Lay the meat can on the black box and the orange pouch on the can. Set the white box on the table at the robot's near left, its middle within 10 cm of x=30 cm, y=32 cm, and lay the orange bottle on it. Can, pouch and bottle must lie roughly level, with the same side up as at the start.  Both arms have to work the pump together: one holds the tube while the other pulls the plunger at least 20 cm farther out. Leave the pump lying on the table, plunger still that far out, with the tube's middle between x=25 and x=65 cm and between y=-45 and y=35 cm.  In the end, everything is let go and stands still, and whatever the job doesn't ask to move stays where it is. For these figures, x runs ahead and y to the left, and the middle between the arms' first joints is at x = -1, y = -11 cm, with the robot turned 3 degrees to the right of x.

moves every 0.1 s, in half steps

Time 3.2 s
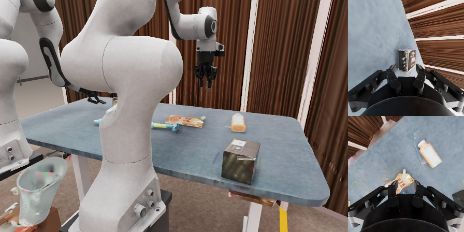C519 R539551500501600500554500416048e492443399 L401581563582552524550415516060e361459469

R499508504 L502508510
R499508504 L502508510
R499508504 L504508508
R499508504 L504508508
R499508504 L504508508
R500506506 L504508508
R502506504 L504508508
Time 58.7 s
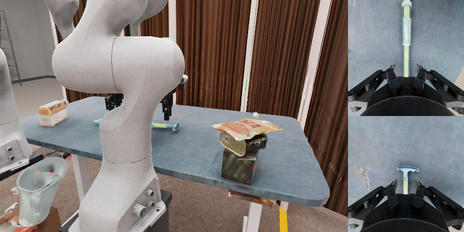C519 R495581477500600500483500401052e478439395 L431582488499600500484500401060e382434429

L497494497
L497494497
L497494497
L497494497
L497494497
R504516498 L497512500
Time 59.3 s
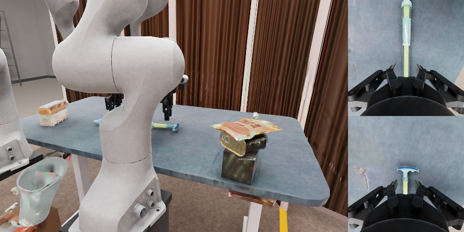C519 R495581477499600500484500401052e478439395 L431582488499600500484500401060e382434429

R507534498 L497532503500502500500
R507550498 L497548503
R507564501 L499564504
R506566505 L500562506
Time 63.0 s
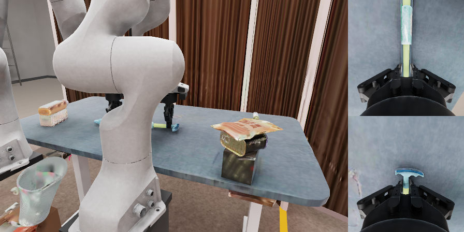C519 R496592477500600501483501401016e479444403 L431592489499600500483499401025e388439435

R500502497
R500502497
hold
hold
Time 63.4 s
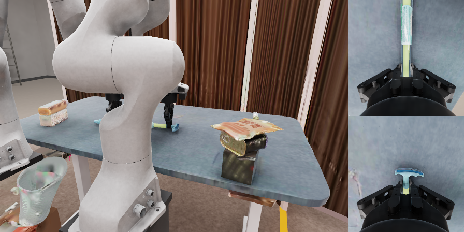C519 R496592477500600501483501402016e479444403 L431592489499600500483499401025e388439435

hold
hold
hold
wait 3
R500498497 L500498500
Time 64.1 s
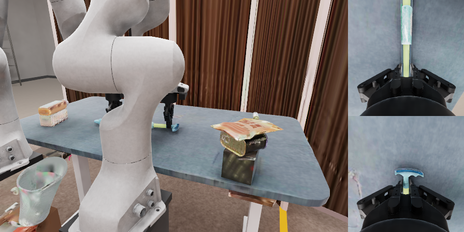C519 R496592477500600501482501402016e479444403 L431592489499600500483499401025e388439435

R500494497 L500494500
R511492496 L500492500
R522490492 L500490500
R540490489 L500490500
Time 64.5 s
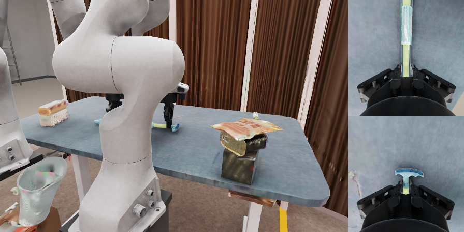C519 R496592477500600500482500402016e479444403 L431592489499600500483499402025e388439435

R557490488 L500490500
R577490486 L500490500
R589490484 L500490500
R602490484 L499490502
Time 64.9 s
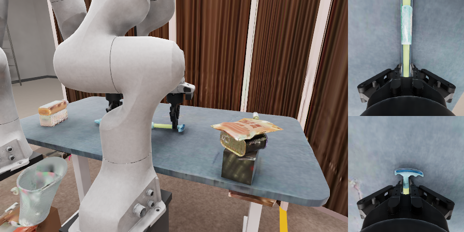C519 R504592475501600499480500402016e482444402 L431592488499600500482499402025e388439435

R608490483 L497490500
R612490484502494501490 L496490502
R614492486502494501490 L496490502
R614492486502494501490 L495490503
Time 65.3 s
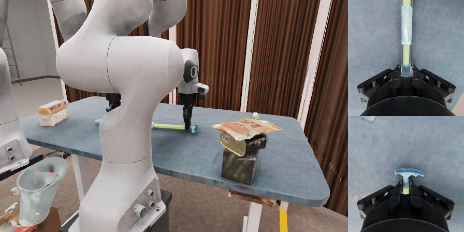C519 R519592472501600499480499402016e487444402 L432592488499600500482499402025e388439435

R614492486503494503490 L495490503
R611492486503494503490 L495490503
R610492488503494503490 L493490502
R604492488503494503490 L493490502
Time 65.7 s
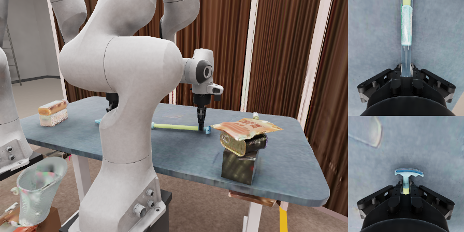C519 R534592469501600499480499402016e493446402 L432592488499600499482499402025e388439435

R597490490503494503490 L495490503
R587490492503494503490 L495490503
R580490494503494503490 L495490503
R569494495505494504490 L495494503
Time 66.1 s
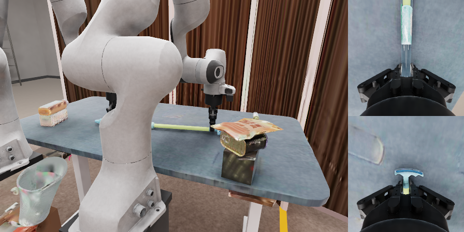C519 R546592467501600498480498402016e497447402 L432592488499600499482499402025e388439435

R559496498506494502490 L495498503
R544498500506494502490 L495500503
R529500503506494502490 L496504502
R517500504506494502490 L496504502
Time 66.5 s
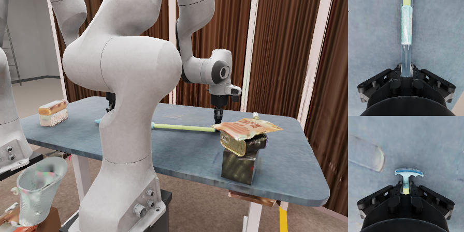C519 R551592466501600498480498402016e500448402 L431592488499600499482499402025e388439435

R513500506506494502490 L496504502
R513500506506494502490 L496504502
R513500506506494502490 L496504502
R513500506506494502490 L496504502
R513500506506494502490 L496504502
R510500506506494502490 L496504502
R508500506504494501490 L494504500
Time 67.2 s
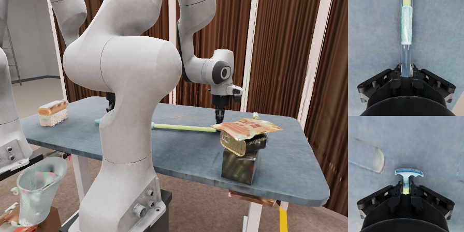C519 R552592466500600499481499402016e500448402 L432592489499600499482499402025e388439435

R504500508504494501490 L494504500
R499500507503494500490 L494504500
R498500509503494500490 L494504500
R498498509503494500540 L494504500500498500533
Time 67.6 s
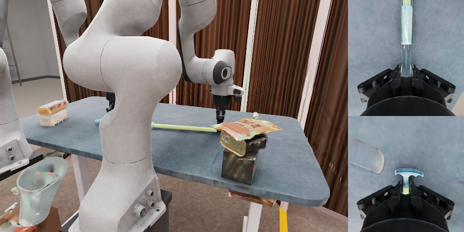C519 R552592466500600499481499402016e501449402 L432592489499600499482499402025e388439435

R498498509503494500540 L494504500500498500533
R498498509503494500540 L494504500500498500533
R498496509503496500533 L496504499500498500523
R499492510504496501521 L500504497500500500510
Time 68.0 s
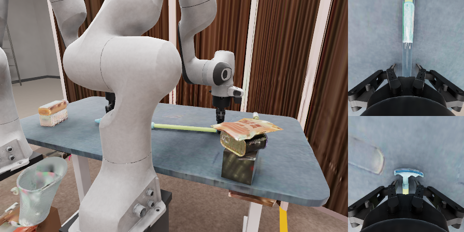C519 R552594465500600498482498402048e501449403 L431592489499600499483499401058e388439436

R499488510504498501509 L502504494
R498488509 L502504494
R496488507 L502504494
R494490508 L502504494
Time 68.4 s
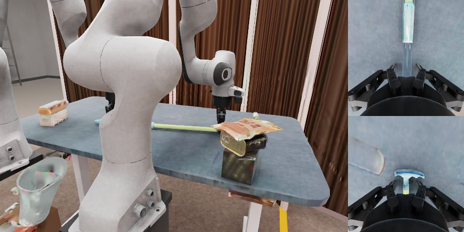C519 R553593466500600499482499402058e501449403 L431592489499600499483499401058e388439436

R494490508 L502504494
R495490506 L502504494
R498490506 L502504494
R498490506 L502504494
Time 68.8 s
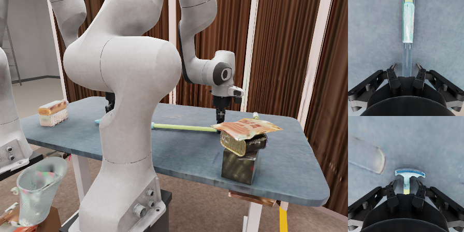C519 R552593466499600499482499402058e501449403 L431592489499600499483499401058e388439435

R497456503 L502470494
R497424503 L502438494
R496376499501498498517 L501388496500500500517
R492336494500498500517 L500342497500500500517
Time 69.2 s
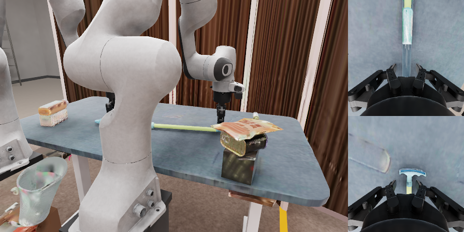C519 R553587469499600501482501402064e500447400 L432587489499600498483498401065e385437432

R493334486498498499526 L496334499503500500526
R491348479497498497515 L491346498503500500513
R489400475495500496510 L483396496504500501509
R489448475495500496500 L481442495
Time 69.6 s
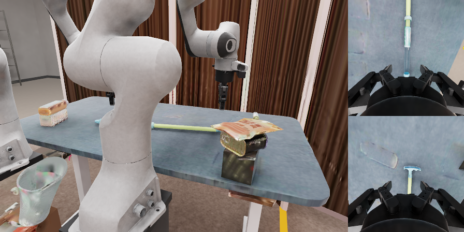C519 R554566470498600503483503401085e495439390 L434567490502600498484499401085e374431422

R488482474494500495500 L478478495503500505500
R489498473493500496500 L477494494502500507500
R489498473493500496500 L477494494502502507500
R491496477494500495500 L480492496502502507500
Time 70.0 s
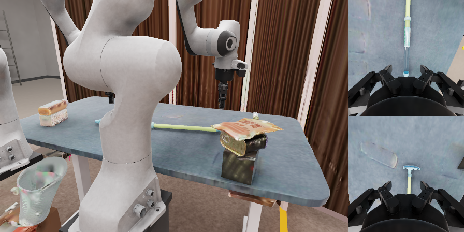C519 R553566469497600503483502401085e495438389 L433567489502600498484499401085e373430420

R492494478494500495500 L481492497503502505500
R492494478494500495500 L481492497
R492494478494500495500 L483490499
R492494478494500495500 L483490499
R492494478494500495500 L483490499
R491492482495502496500 L483490499
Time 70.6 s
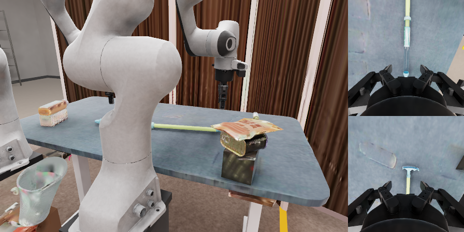C519 R553566468499600501484501401085e495438389 L433567489501600499484499401085e373430420

R490490487 L483490499
R492488491 L484490497
R496488492 L488490495
R498488493 L492490494
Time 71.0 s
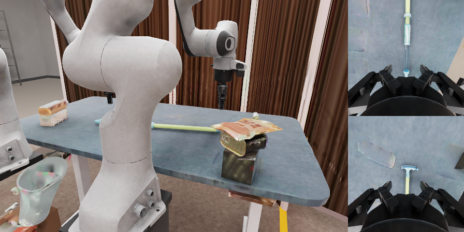C519 R552566468499600500483500401085e494438389 L431567489499600500483500401085e372430420

R498488493 L495492496
R498490493 L498494496
R495490493 L497496497
R495490493 L498496499
R497490495 L498496499
R497490495 L498496499
R497488495 L498496499
R497488495 L498496499
R497488495 L498496499
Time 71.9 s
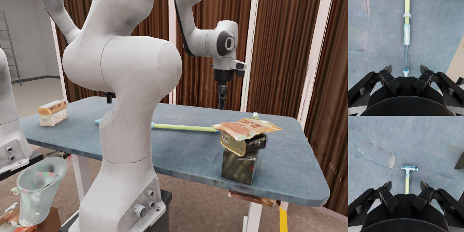C519 R553566467499600500483500401085e494438389 L431566489499600500483500401085e371430419

R497490495
R497490495
R497490495
R497492495
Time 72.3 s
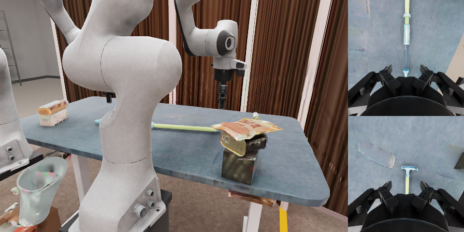C519 R553566467499600501483500401085e494438389 L431565489499600500483500401085e371430419

R497494495
R497494495
R498496496
hold
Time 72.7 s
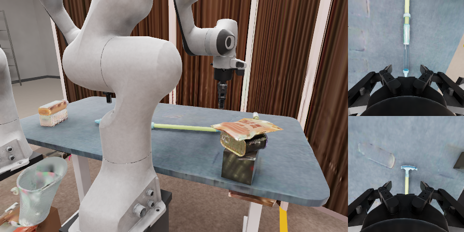C519 R552565467500600501483501401085e493437388 L431565489499600500483500401085e371430419

hold
hold
hold
hold
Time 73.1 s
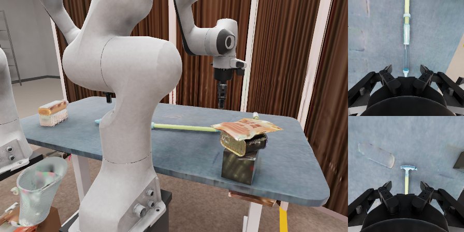C519 R552565466499600501483500401085e493437388 L431565489499600500483500401085e371430419

hold
hold
hold
hold
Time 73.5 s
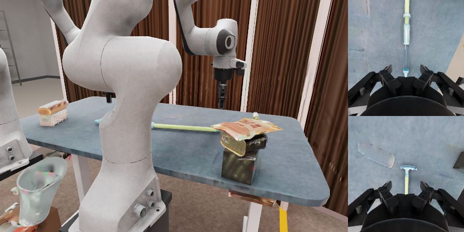C519 R552565466499600500483500401085e493437388 L431565489499600500483500401085e371430419

hold
hold
hold
hold
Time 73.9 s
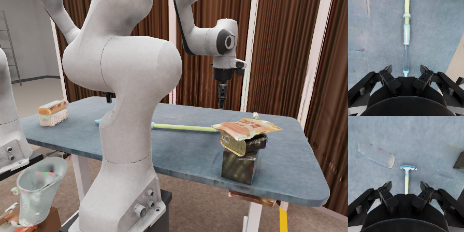C519 R552565466499600500483500401085e493437388 L431565489499600500483500401085e371430419

done
